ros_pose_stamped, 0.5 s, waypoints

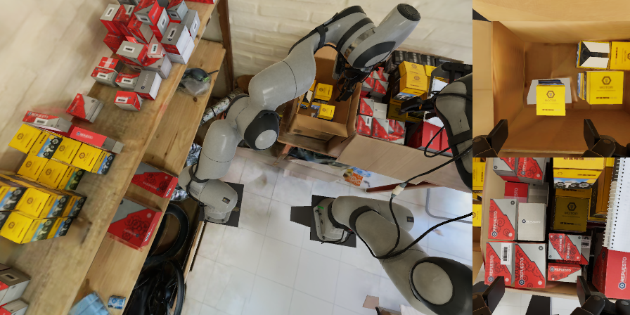R 370 -414 409, 17 -2 -99, -8 -100 0, 86. L 509 -197 315, 0 6 -100, 99 -13 -1, 89. Camera -48 129 1054, 25 11 -96, 15 -99 -7
right_pose: {position: {x: 0.3701, y: -0.4145, z: 0.4092}, orientation: {x: 0.996, y: -0.041, z: 0.085, w: 0.005}}
right_gripper: {position: 0.0856}
left_pose: {position: {x: 0.5089, y: -0.1967, z: 0.3152}, orientation: {x: -0.751, y: -0.660, z: -0.022, w: 0.024}}
left_gripper: {position: 0.0888}

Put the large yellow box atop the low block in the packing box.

right_pose: {position: {x: 0.3702, y: -0.4143, z: 0.4092}, orientation: {x: 0.996, y: -0.041, z: 0.085, w: 0.005}}
right_gripper: {position: 0.0864}
left_pose: {position: {x: 0.4883, y: -0.1328, z: 0.3958}, orientation: {x: -0.761, y: -0.648, z: -0.027, w: 0.027}}
left_gripper: {position: 0.0896}
